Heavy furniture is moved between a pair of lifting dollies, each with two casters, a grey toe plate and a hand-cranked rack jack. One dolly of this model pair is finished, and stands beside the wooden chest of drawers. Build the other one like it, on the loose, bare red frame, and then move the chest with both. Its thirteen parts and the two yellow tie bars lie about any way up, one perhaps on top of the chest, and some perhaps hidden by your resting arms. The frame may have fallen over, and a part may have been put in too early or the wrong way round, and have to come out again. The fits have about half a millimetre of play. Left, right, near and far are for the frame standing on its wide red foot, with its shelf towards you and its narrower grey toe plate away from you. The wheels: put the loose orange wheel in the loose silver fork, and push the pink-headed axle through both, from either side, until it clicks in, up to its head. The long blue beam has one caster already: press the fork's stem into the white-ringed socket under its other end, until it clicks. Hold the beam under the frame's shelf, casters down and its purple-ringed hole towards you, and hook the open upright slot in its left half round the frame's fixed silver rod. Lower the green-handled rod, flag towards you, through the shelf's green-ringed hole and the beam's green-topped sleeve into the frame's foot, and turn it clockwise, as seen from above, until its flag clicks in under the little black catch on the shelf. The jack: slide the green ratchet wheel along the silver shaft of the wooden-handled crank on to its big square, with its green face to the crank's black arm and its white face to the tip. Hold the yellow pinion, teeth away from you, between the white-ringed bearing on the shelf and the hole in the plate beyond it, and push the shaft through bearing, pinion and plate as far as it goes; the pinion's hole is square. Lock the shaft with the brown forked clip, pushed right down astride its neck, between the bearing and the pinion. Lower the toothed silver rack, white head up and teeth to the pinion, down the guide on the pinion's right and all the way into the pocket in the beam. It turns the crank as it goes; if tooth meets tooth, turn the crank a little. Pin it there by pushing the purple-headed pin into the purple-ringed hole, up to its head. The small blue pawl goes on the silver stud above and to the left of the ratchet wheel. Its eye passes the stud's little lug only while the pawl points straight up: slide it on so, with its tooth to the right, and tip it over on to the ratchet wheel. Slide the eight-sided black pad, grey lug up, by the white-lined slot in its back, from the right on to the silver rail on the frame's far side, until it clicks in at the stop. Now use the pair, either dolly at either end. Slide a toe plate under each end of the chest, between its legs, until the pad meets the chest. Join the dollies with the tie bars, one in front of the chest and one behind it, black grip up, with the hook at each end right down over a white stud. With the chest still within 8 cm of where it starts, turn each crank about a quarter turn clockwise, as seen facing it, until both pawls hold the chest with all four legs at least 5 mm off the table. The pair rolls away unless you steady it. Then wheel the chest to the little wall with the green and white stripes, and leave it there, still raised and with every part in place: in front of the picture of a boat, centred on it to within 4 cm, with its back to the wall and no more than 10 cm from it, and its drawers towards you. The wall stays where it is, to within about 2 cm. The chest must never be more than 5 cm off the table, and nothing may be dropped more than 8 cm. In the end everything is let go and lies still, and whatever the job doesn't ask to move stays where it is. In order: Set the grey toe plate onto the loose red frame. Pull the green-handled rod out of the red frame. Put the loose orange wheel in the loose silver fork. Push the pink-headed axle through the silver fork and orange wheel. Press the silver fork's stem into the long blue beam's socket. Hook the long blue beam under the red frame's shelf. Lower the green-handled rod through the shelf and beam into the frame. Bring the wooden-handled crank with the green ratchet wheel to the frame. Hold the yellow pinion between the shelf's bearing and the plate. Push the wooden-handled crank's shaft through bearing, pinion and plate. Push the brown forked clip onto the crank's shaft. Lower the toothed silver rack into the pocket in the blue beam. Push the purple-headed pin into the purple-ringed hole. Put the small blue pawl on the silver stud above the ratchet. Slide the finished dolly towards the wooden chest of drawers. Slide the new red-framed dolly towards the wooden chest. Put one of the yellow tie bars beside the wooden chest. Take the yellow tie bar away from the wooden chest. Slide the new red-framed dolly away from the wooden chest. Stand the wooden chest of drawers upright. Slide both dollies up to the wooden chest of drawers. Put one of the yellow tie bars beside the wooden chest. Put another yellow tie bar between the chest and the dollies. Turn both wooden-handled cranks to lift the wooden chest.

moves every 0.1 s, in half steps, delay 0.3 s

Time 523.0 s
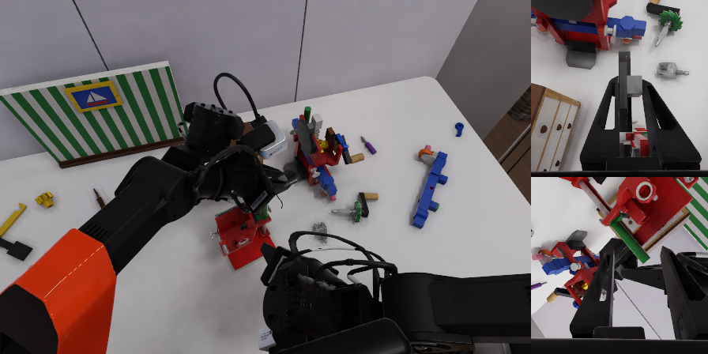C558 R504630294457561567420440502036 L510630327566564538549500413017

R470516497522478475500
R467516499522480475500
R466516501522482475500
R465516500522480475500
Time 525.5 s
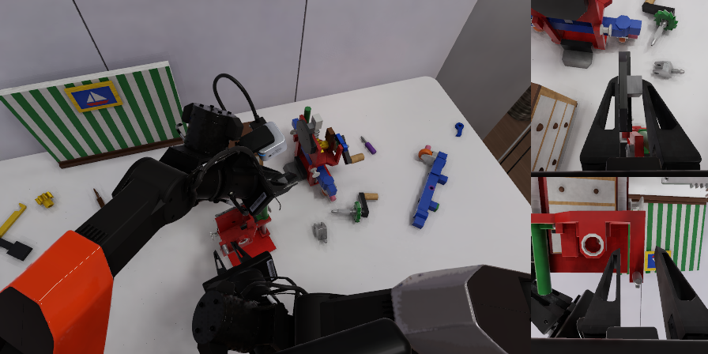C558 R484640299458549576412499452026 L510630326567564536548499412017

R495510511 L494498498
R498506508 L494498498
R499502504 L495500496
R499502504500500500475
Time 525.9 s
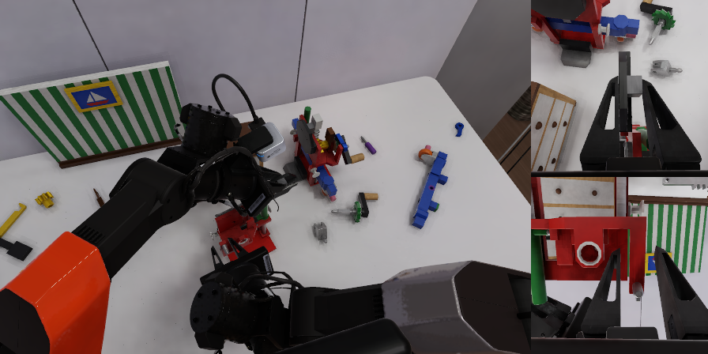C558 R483642301458549576412499452026 L510629325568564536548499412017

R499500504500500500475
R501502502500500500487
R499502502500500500490
R499500502500500500490
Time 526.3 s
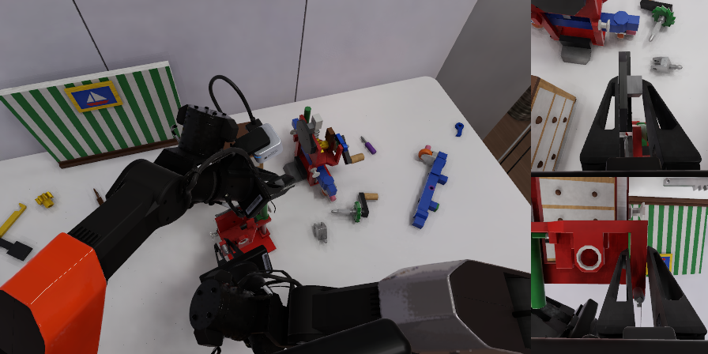C558 R483642301458549576412499452011 L509630324567565536548499412017

R500500500499500502490
hold
hold
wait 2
R500500500500500500514
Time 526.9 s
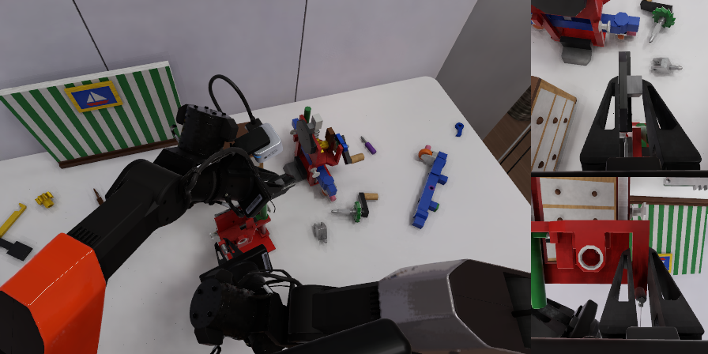C558 R483642301458549576412500452011 L509629325568564536548499412017

R500500500500500500514
R500500500500500500511
hold
hold
hold
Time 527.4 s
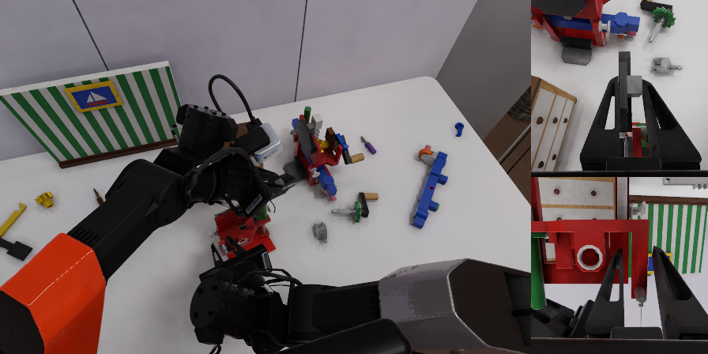C558 R483642302458549576412499452023 L509629325568564536548499412017

hold
R509488484 L505490504
R515478469 L508482507
R519468456 L493472531510494503490
R521458450 L476468551519488506490
R518462460 L473474548517488505490
R515470471497502512515 L463470520512494503490
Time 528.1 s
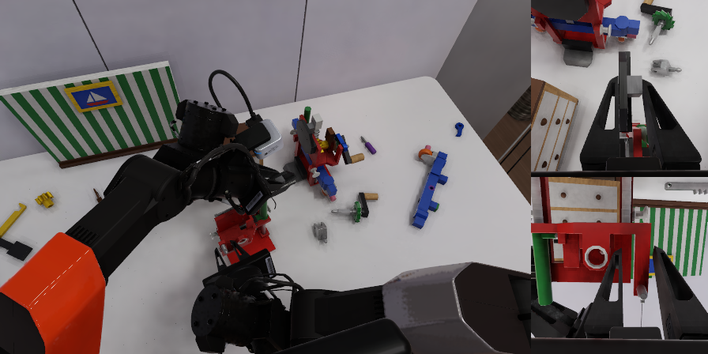C558 R486641298459550576412501453023 L509626326567563538548501412017

R516478482490506518515 L455458491510502503490
R515482486490504518508 L453456482510502503490
R512488495490506518500 L459454461504504499490
R508492500487508523500 L465468442497508497490
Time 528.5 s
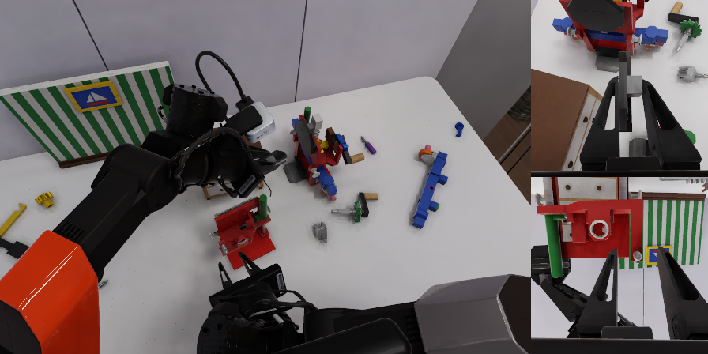C558 R489636292458550576411493455037 L503621331564562546551511415017

R507492506487508523500 L467478436494510498490
R508492507489508522500 L465484435492506498490
R510494509489510524500 L464492431490504497490
R507496506489508522500 L465498433488502499490
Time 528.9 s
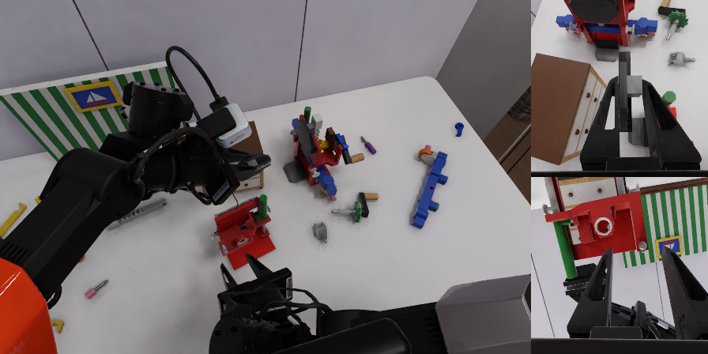C558 R490635291454550574411477460038 L496615322567561543547511412017

R508496509486510525500 L463514447488496499490
R507494511482512532500 L464530458488494499490
R509494511482514534500 L475540478492494500490
R509492511482514534500 L488538492
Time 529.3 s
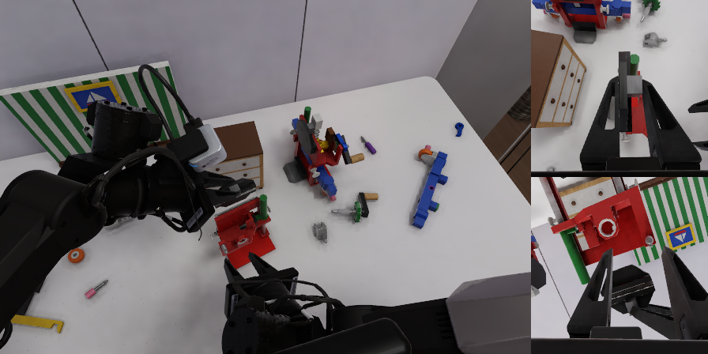C558 R491634293451548573414460469038 L490615310568563537545503411017

R510494509482514532500 L496522501
R509494511484514533500 L498510501
R507496511483514535500
R507496511482514534500
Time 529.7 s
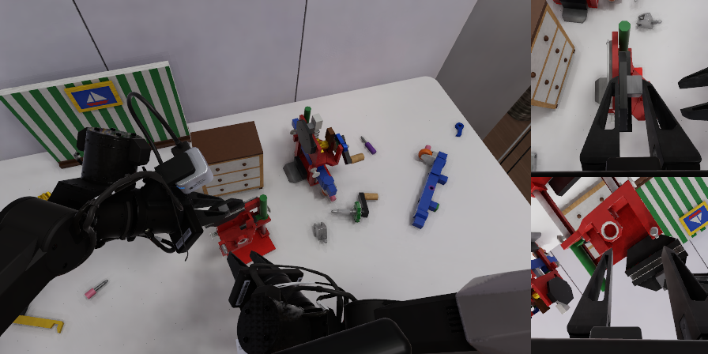C558 R493634295448546572424437485038 L487622307567565536547499412017

R510496509482512532500
R510494509484514533500
R509494511483514535500
R507496511483514535500
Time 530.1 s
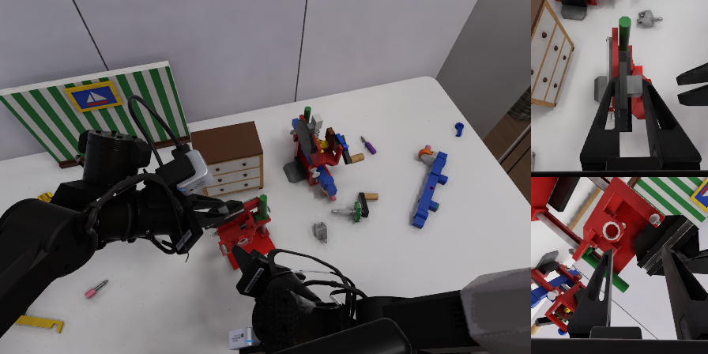C558 R494633296444542572441420500038 L487622308568564536547500412017

R509496511482514532500
R510496509482512532500
R509494511484512533500
R509496511484514533500
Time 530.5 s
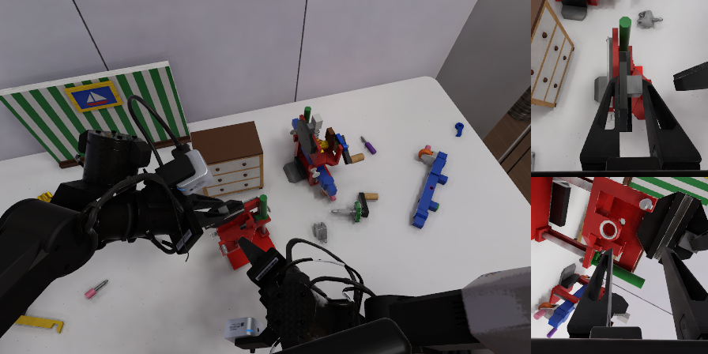C558 R495633298442537573462409516038 L487622308568564536547500412017

R509496511482514532500
R511496512482514532500
R511496512482514532500
R509498511484514533500
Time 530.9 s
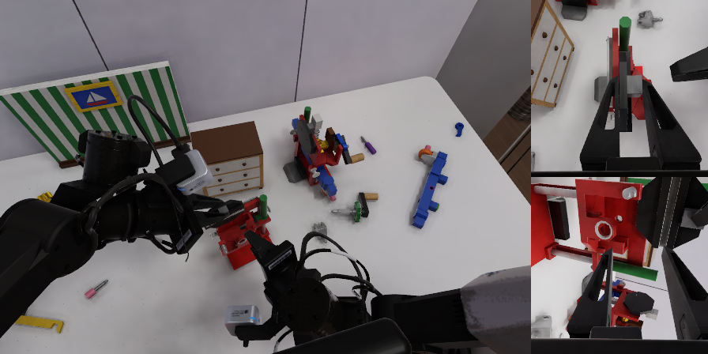C558 R496632300441532574487406531038 L487622308568564536547500412017

R509498511484514533500
R511500512482514532500
R511498512482514532500
R511498512483514530500
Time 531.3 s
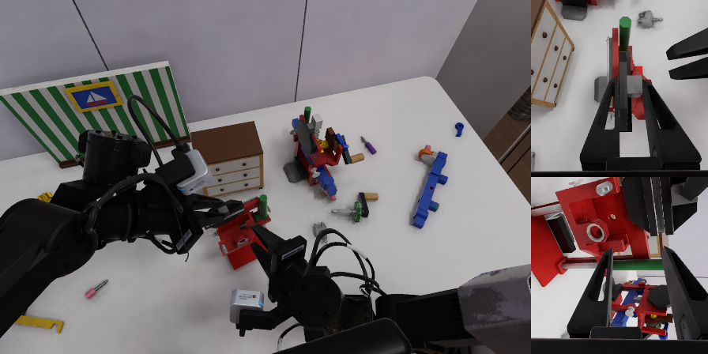C558 R498631302440527576513410543038 L487622308568564536547500412017

R511498512483514530500
R511498512482514532500
R511498512484514533500
R511498512482514532500
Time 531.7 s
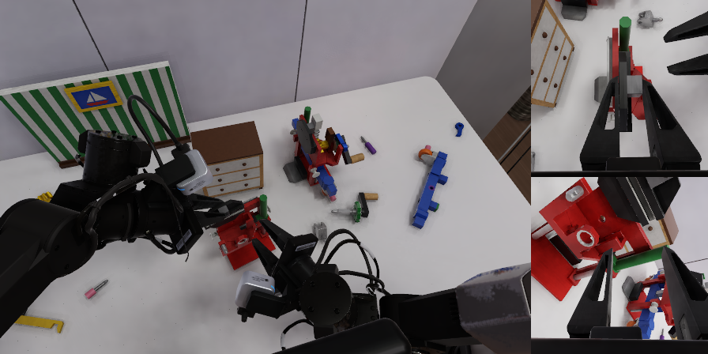C558 R500630304442524578537423552038 L487622308568564536547500412017

R509500511483514530500
R509498511483514530500
R509500511482514532500
R511500512483514530500
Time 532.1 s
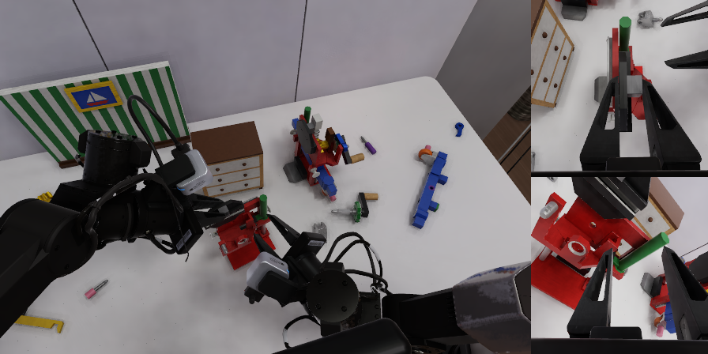C558 R502629305444520580559442556038 L487622308568564536547500412017

R509500511483514530500
R509500511482516532500
R507498511484516533500
R505498510485514531500
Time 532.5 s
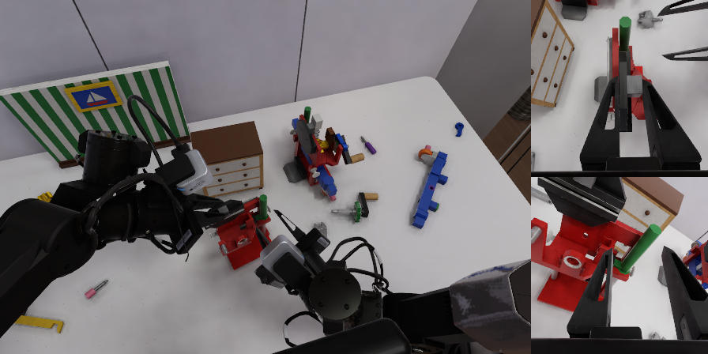C558 R503629307447518583575465556038 L487622308568564536547500412017

R505498512483514530500
R507498512483516530500
R504496507490510518500
R501498504498502506500
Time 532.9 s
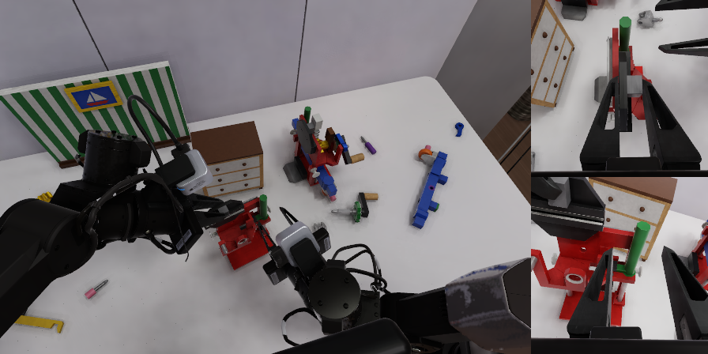C558 R505629309451517586586492550038 L487622308568564536547500412017

hold
hold
hold
hold
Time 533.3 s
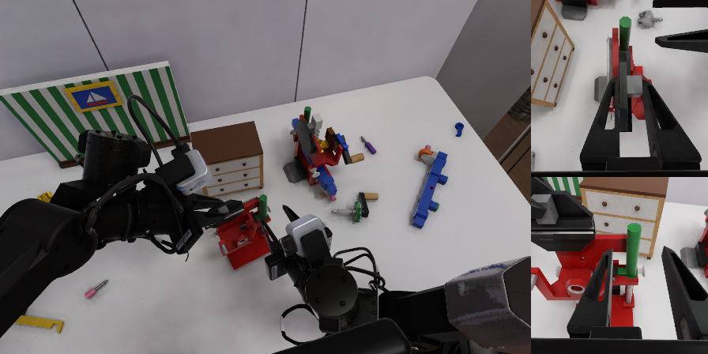C558 R505628310454516587588501547038 L487622308568564536547500412017

R492504512499500498492
R486508521499498498492
R485508523499498498495
R486506519
R490500512
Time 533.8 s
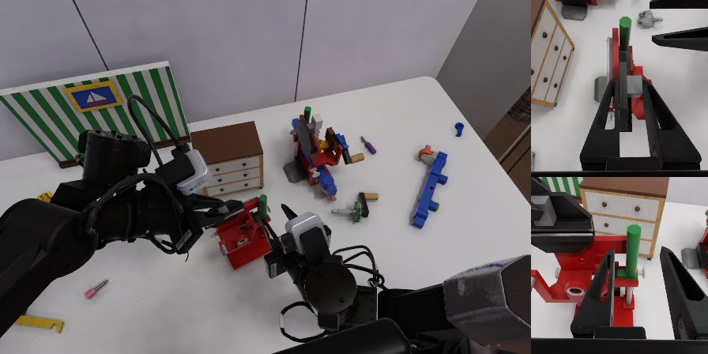C558 R504629312453518587588501547031 L487622308568564536547500412017

R493500510
R493500510
R492500514
R489500516
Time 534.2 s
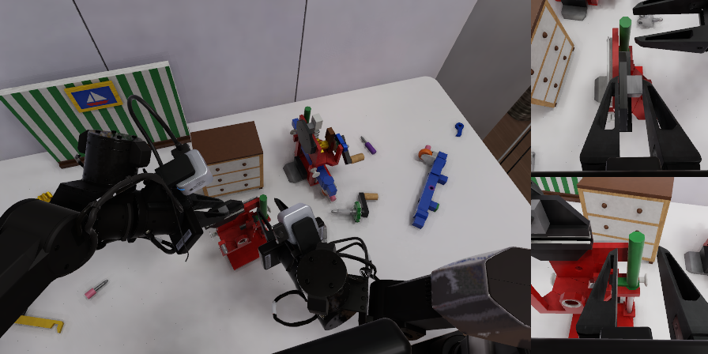C558 R503630314453518586588500548030 L487622308568564536547500412017

R490500514
R493500508
R497498503
R498496501500500500470
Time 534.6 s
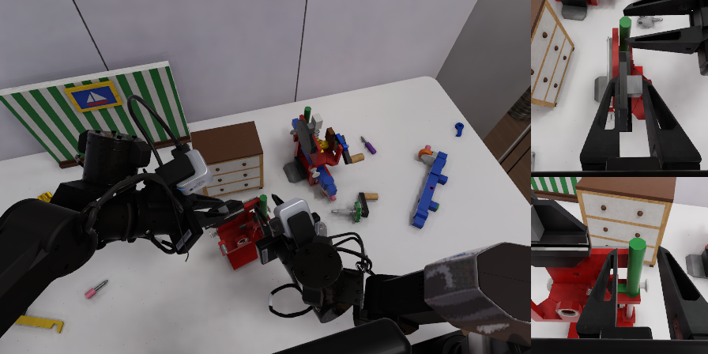C558 R501631317453519586588500548030 L487622308568564536547500412017

R498496501500500500470
R498494501500500500484
R498494499499500502489
R500496500499500502489
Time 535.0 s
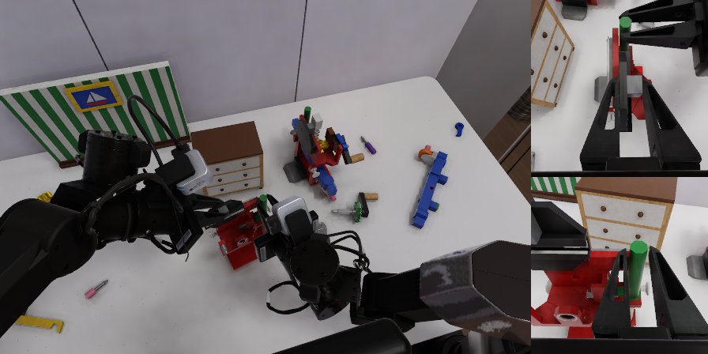C558 R501631317453519586588500548012 L487622308568564536547500412017

R500498500500500500489
hold
hold
hold
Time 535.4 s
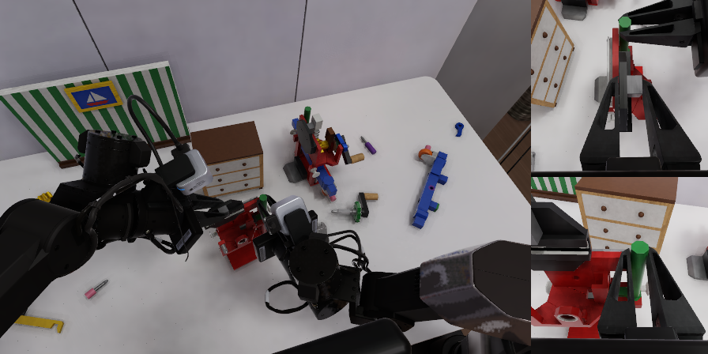C558 R501631317453519586588499548012 L487622308567564536547500412017

hold
R500498500500490500490
R502498499500482500490
R504500499499472502490
R505500497499466502490
R506500500500466500490
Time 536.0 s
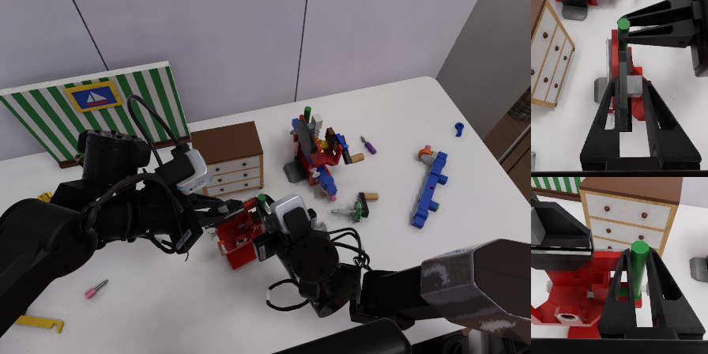C558 R500631317448520583585500553012 L487622308568564536548500412017

R506500500500466500490
R506500500500466500490
R508500500499466502490
R508502502500466500490
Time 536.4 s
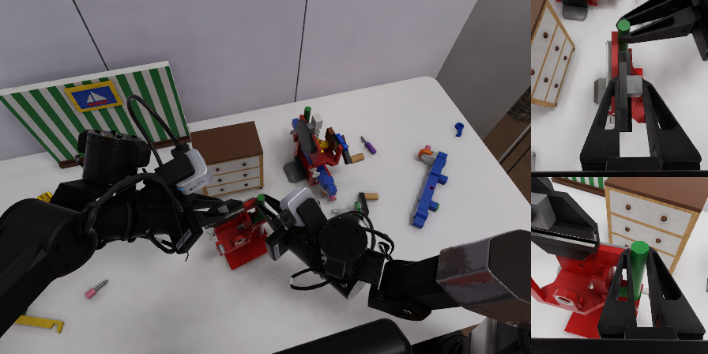C558 R499631317428519567568500573012 L487622308568564536548500412017

R505504504500466500490
R505502504500468500490
R505504506498468499490
R503502505498466499490
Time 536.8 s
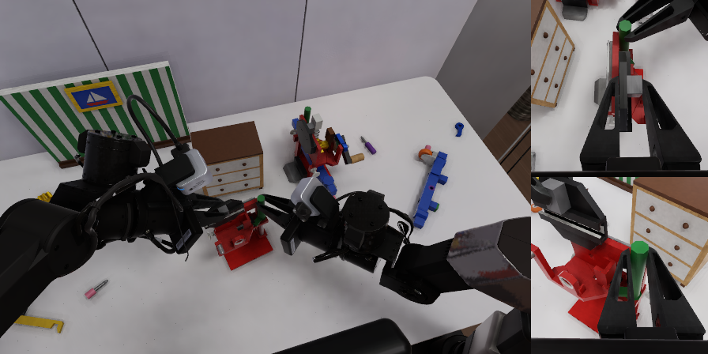C558 R499631316413519546547501589012 L487622308568564536548500412017

R502502507500466500490
R502502507500468500490
R502502507498468499490
R502504507498466499490
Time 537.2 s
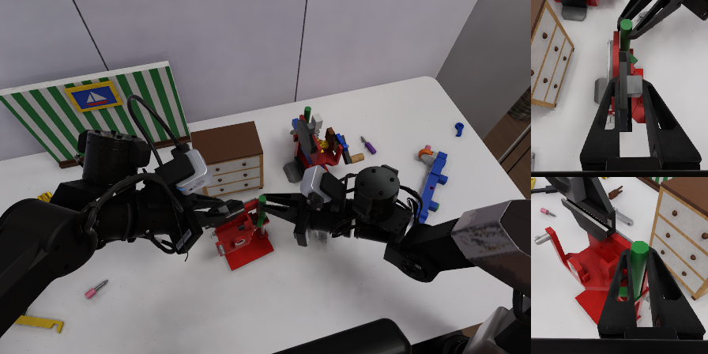C558 R500631316404518522522501597012 L487622308568564536547499412017

R502506507498466499490
R500506508498482499490
R500506508
R499504504
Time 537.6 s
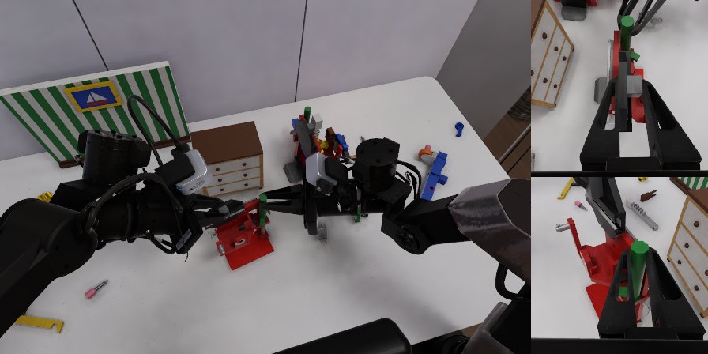C558 R500630315402517497497501600012 L487622308568564536547499412017

R501504502
R501504502
R499504502
R499504502
R501504502
hold
R498496499
R497486497502500499490
R497470495
R498456493
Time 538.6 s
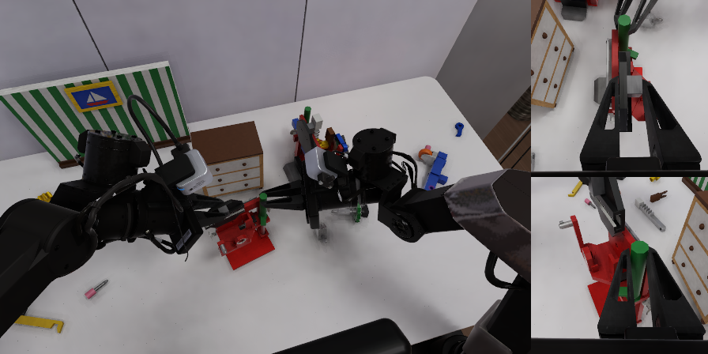C558 R500630316402518495495502600012 L487622308568564536547499412017

R498444491
R498434491505498506490
R498430491505498506490
R498432491503496505490
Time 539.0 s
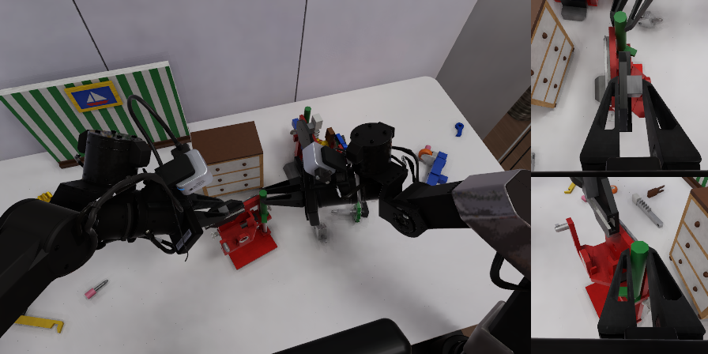C558 R500628317402521496497503600012 L487622308568564536547499412017

R498432491503496505490
R498432491505496506490
R498432491505498504490
R498434491
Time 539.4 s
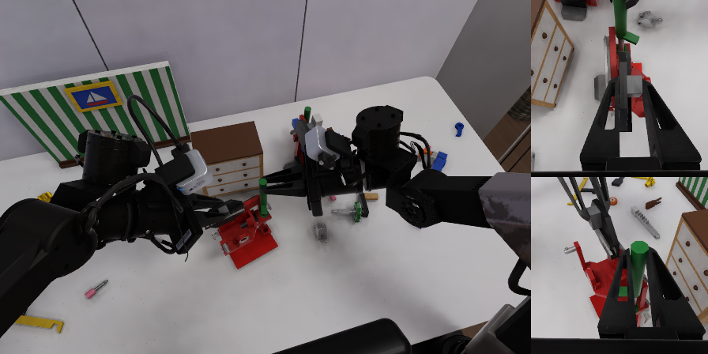C558 R500618317402521496497503600012 L487622308568564536547499412017

R498454491
R499474489
R499490489
R498492491
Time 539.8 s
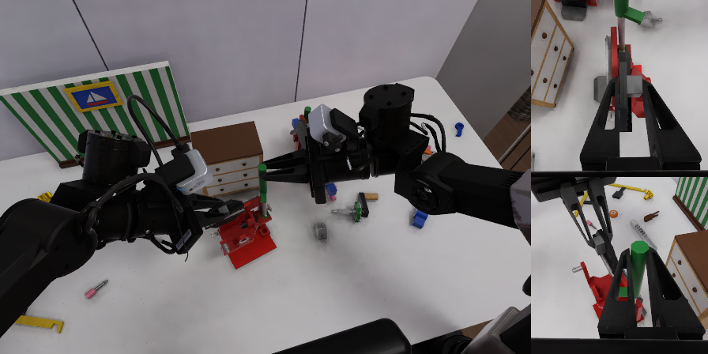C558 R500608318402519497497502600012 L487622308568564536547499412017

R498492491
R498492491
R500492494
R499496496
hold
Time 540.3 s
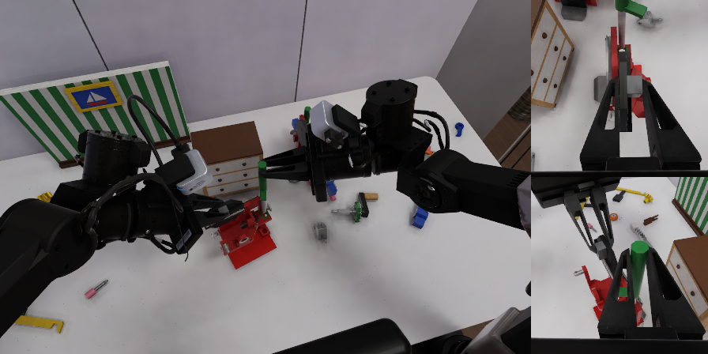C558 R500608317402519496496502600012 L487622308568564536547499412017

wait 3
R509500492496504493490
R518498482492510485490
R529500471492514477490
R536504463492516471490
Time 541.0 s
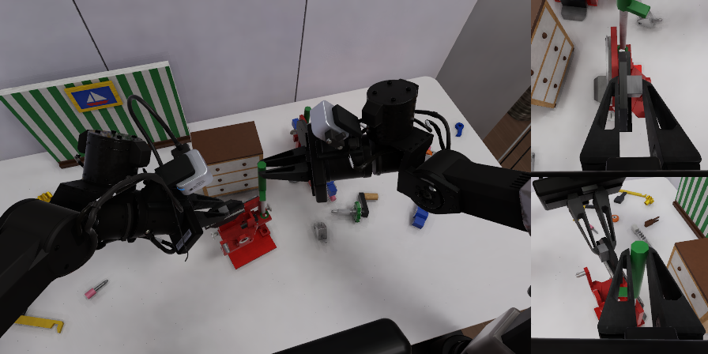C558 R500608316402521496497503600012 L487622308568564536547499412017

R540520462491514466490
R540528462491512466490
R543542469492510464490
R542550471494508463490
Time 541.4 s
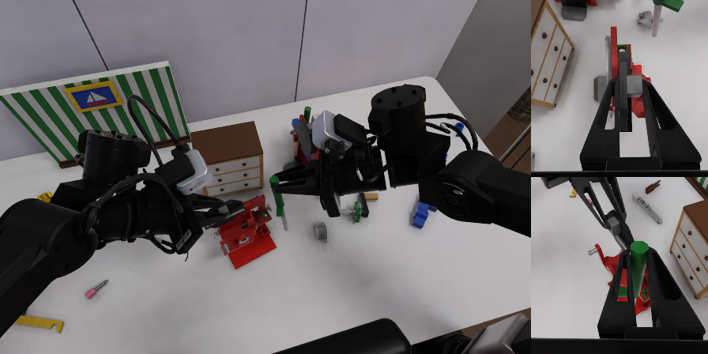C558 R506612310409541504509510599012 L487622308568564536547499412017

R540556476495506461490
R538560478493504460490
R522538488495502475490
R524542490495500475490
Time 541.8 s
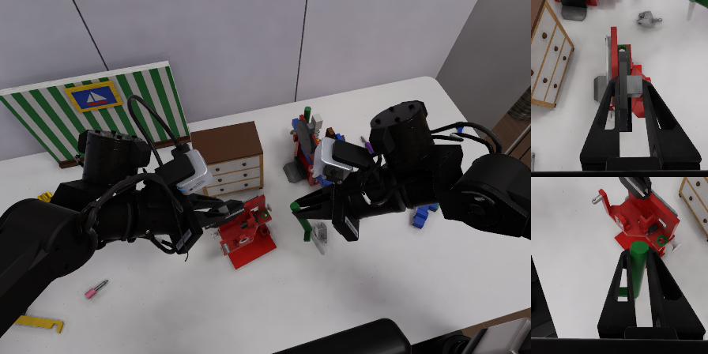C558 R515622305423564507518511598012 L487622308568564536547499412017

R534554491497502468490
R525544493495502474490
R525544493495500474490
R535554494496500465490
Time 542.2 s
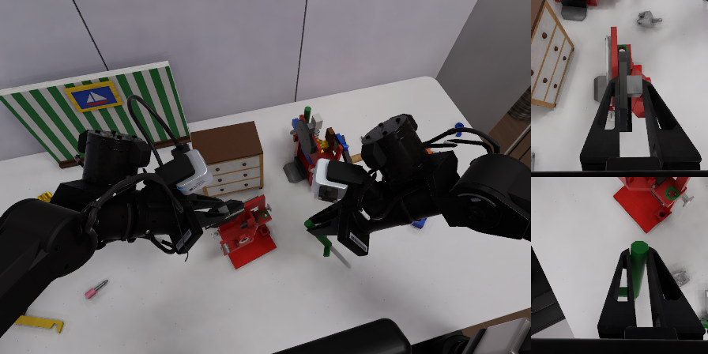C558 R522630302437577507522509597012 L487622308568564536547499412017

R545564490494500458490
R546566493494498458490
R549564496494498458490
R551564496492498456490
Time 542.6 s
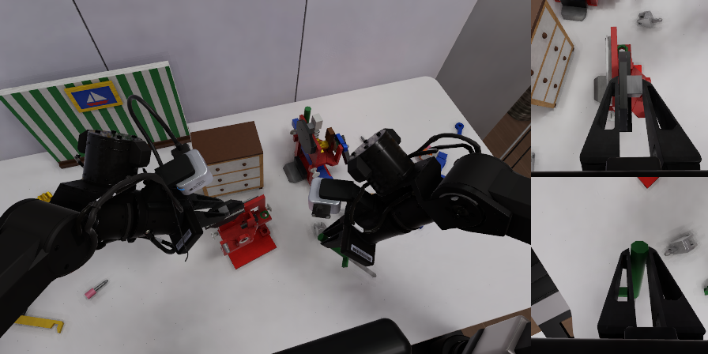C558 R528639300455589505524507597012 L487622308568564536547499412017

R555560497490498455490
R556558500490500455490
R557552504490500455490
R555546504491500460490
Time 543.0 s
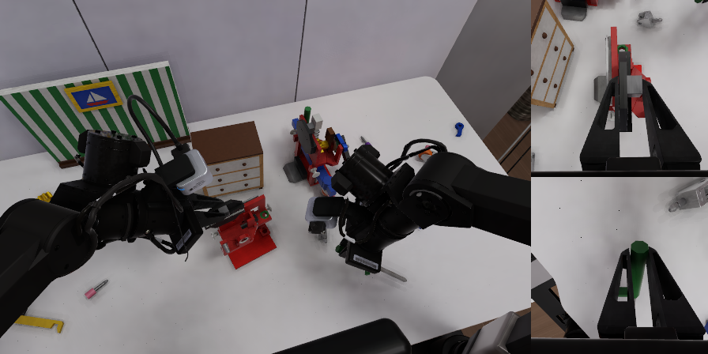C558 R537648300478598502524503597012 L487622308568564536547499412017

R536532504493500473490
R525530505495502482490
R524532505497502482490
R524534503496502484490
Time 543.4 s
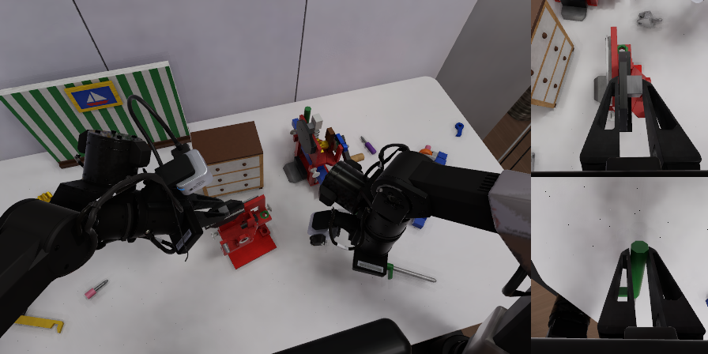C558 R547657300506600497524502597012 L487622308568564536547499412017

R520530502496500486490
R516520503497500491490
R510518503
R506518502
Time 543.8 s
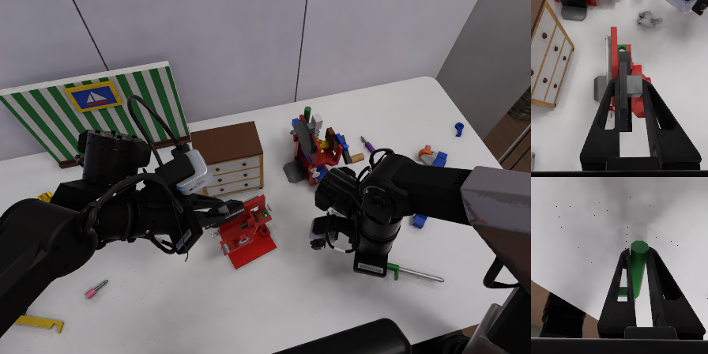C558 R551662300515599495524501597012 L487622308568564536547499412017

R504520501
R504520501
R504520501
R506516500
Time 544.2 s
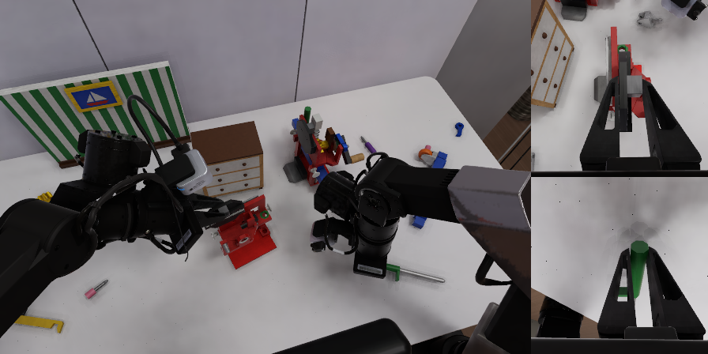C558 R552665300516599495524501597012 L487622308568564536547499412017

R506510500
R506506502
R504504501
R504504501
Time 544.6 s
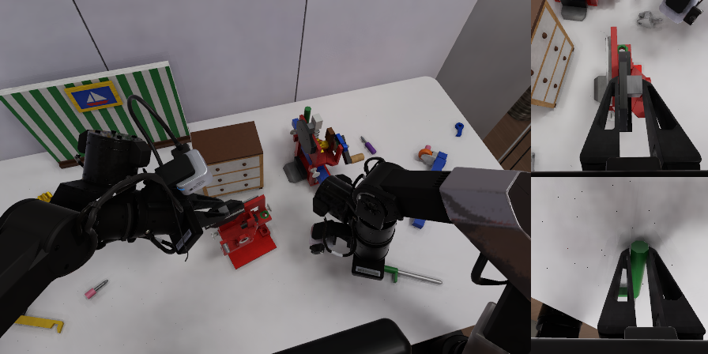C558 R552667300516599495524501597012 L487622308568564536547499412017

R504504501
R504504501
R504504501
R504504501
R504504501
R502504501
hold
hold
R502504501501500498514
R502504501501500498514
R500504500500500500511
R500504500
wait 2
